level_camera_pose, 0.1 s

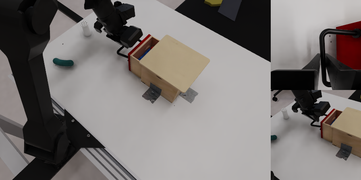R -36 491 430, 36 93 -5, 68 -29 -67, 7. Camera 539, 0 89 45, 100 0 0
R491623357536593495568471433007

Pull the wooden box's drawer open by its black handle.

R485623362535594496569472433000
